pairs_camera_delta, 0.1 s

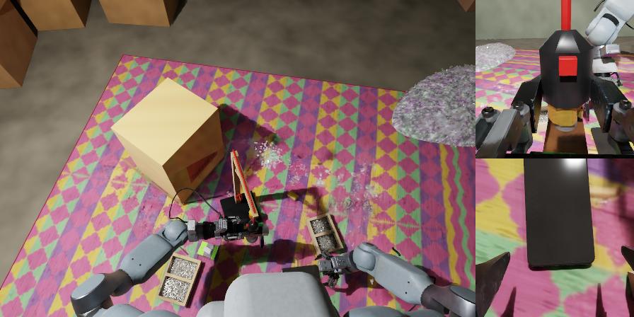R 349 496 1339, -40 47 79, -10 -87 47, 101. L 61 257 1156, 100 -7 3, 8 88 -47, 38. Camera 1476, -2 -48 -88

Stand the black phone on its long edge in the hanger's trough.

R: position x=+0 y=+2 z=+0 rotation rx=-0.1 ry=-0.1 rz=-0.1 grip=+1 | L: position x=+0 y=+0 z=+0 grip=-38
